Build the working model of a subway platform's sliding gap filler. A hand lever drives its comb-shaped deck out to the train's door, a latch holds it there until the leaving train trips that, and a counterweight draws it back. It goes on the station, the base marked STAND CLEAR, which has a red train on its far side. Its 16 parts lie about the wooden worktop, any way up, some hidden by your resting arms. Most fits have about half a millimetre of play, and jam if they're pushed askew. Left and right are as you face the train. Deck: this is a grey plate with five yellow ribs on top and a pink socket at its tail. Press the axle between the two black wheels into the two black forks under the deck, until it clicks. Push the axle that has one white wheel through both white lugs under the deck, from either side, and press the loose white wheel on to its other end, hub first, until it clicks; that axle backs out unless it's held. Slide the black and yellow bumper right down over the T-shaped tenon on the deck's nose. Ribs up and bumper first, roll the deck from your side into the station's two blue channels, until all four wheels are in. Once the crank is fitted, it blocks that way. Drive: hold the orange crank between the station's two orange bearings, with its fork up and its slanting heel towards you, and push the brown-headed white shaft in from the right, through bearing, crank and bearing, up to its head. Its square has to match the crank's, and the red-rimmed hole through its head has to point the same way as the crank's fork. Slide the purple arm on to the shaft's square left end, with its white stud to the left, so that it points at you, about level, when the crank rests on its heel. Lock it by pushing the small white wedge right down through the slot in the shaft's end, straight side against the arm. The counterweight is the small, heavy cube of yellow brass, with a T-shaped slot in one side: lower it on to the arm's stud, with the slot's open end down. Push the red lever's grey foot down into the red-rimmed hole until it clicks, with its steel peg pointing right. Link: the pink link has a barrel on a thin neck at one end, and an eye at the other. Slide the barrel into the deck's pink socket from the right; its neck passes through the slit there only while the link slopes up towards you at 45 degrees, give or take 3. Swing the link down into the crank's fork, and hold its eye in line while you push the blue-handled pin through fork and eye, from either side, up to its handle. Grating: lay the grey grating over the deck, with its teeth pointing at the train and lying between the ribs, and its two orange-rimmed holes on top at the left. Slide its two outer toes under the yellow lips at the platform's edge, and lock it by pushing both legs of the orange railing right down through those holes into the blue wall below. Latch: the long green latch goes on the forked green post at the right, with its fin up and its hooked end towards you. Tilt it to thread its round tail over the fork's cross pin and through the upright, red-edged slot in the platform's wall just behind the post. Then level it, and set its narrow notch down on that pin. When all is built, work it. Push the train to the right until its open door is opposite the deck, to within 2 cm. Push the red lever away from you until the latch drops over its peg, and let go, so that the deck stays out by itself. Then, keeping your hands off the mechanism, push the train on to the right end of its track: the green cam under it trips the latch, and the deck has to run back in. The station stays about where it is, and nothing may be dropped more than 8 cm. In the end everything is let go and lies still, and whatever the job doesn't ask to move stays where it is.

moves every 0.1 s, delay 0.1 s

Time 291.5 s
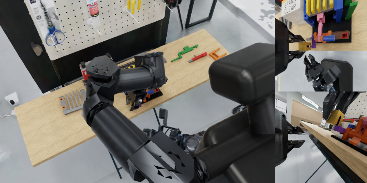C555 R488753374407526527533590526021e609692357 L493731395477597488545500411030e474638347

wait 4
L501501500
L501503500
L501503500
L500504500
L500506500
L500507500
L501508499
